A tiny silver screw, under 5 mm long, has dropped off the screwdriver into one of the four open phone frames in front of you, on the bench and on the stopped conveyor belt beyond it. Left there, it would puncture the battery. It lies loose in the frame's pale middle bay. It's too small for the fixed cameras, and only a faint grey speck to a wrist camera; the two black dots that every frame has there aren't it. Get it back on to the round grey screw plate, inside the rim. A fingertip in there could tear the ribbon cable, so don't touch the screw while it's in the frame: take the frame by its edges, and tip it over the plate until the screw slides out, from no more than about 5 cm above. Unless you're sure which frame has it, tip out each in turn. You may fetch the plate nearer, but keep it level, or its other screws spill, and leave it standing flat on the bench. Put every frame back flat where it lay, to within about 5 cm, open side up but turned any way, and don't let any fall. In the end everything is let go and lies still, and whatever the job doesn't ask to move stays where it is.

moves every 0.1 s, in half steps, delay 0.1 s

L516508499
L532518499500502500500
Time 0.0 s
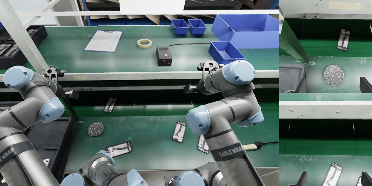C550 R567640372496585552600503504088 L403648367500588547600498505087

L574540499500506500500
L610560500500510500500
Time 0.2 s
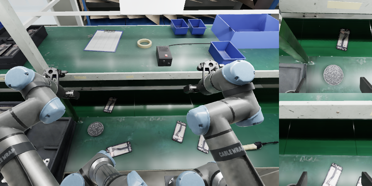C550 R567640372496585552600503504088 L405649367500588547600498505087

L649580499502512500500
L677594498502514500500
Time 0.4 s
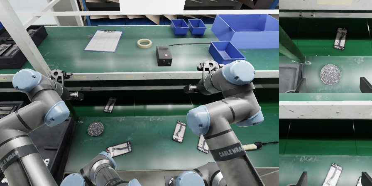C550 R567640372496585552600503504088 L412653367501589547600498503087

L695604497502516500500
L703610496502516502500
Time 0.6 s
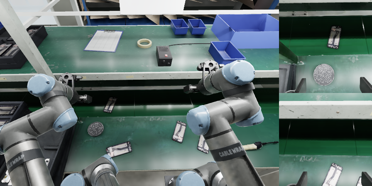C550 R567640372496585552600503504088 L423658367502588547600498500087

L709612495502518502500
L711614495502518502500
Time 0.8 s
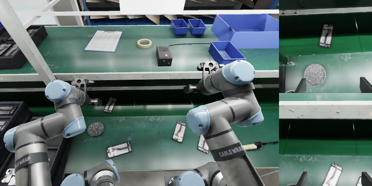C550 R567640372496585552600503504088 L435665367503588547600498496087

L713614493502518500500
L713614493502516500500
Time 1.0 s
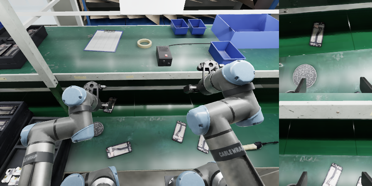C550 R567640372496585552600503504088 L448672367505588547600499492087

L715614493502516500500
L715616493502516500500
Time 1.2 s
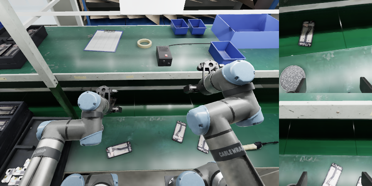C550 R567640372496585552600503504088 L460678367506588547599499489087

L716616491502516500500
L716616491502518500500
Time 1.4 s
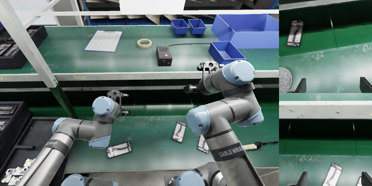C550 R567640372496585552600503504088 L473685367508588547599499486087

L714616491502518500500
L714616491502518500500
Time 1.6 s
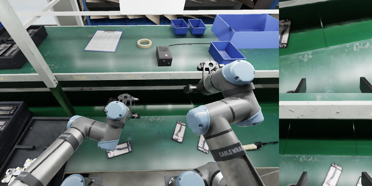C550 R567640372496585552600503504088 L486692366510588547598499482087

L713616493502518500500
L715616493502516500500
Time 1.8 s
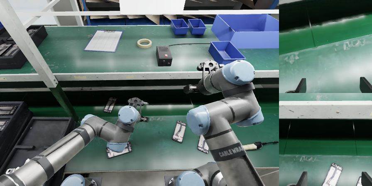C550 R567640372496585552600503504088 L498699366511587547598499478087

L715616493502516500500
L715616493502516500500
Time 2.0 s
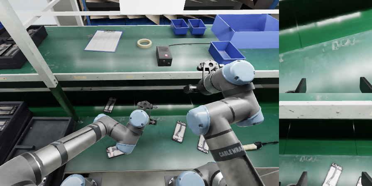C550 R567640372496585552600503504088 L511706366513587547597499475087

L715616493502518500500
L713616495502518500500
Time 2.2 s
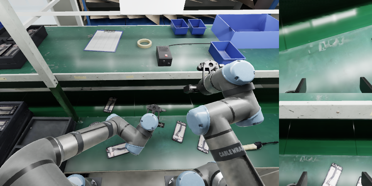C550 R567640372496585552600503504088 L524712366514587547596499472087

L713616495502518500500
L711616495502516500500
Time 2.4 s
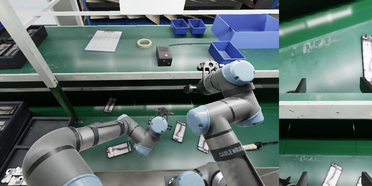C550 R567640372496585552600503504088 L537719366516587547595500468087

L695608495502516500500
L679600494502514500500
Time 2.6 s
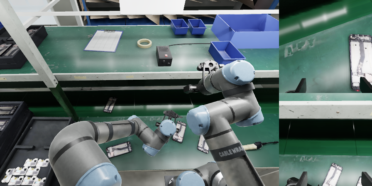C550 R567640372496585552600503504088 L549726365518587546594500465087

L643580495502512500500
L613564496502508500500
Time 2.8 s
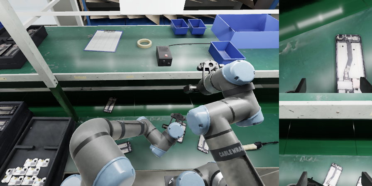C550 R567640372496585552600503504088 L559731365519587546593500462087

L575542497
L544526498
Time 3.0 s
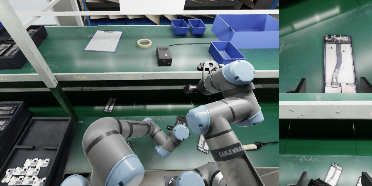C550 R567640372496585552600503504088 L566735365520586546592500461087

L524514498
L512508499
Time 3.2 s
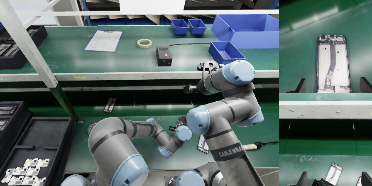C550 R567640372496585552600503504088 L568736365520586546592500460087

L506504501
L504502500
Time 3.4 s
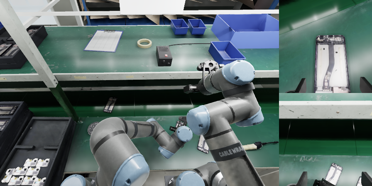C550 R567640372496585552600503504088 L568737365520586546592500460087

hold
hold
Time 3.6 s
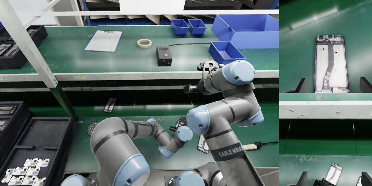C550 R567640372496585552600503504088 L569737365520586546592500460087

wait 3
L503508510
L508516523
L515536539
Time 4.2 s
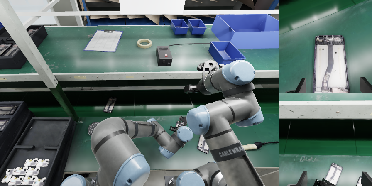C550 R567640372496585552600503504088 L569737365520586546592500460087

L519554552
L518560548
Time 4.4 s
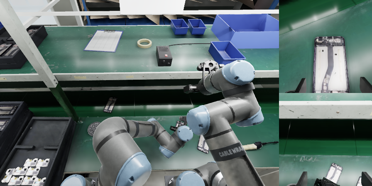C550 R567640372496585552600503504088 L570739368520586546592500460087

L515562539
L508552525
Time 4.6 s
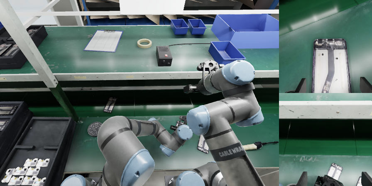C550 R567640372496585552600503504088 L571743370520586546592500460087

L505542516
L501530508
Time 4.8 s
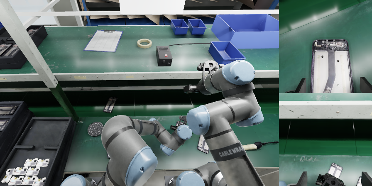C550 R567640372496585552600503504088 L572746372520586546592500460087

L499518506
L500510504
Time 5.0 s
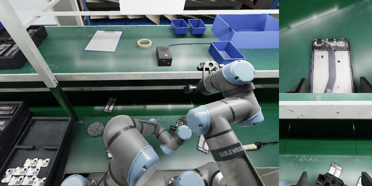C550 R567640372496585552600503504088 L572748372520586546592500460087

L500504502
L500502502
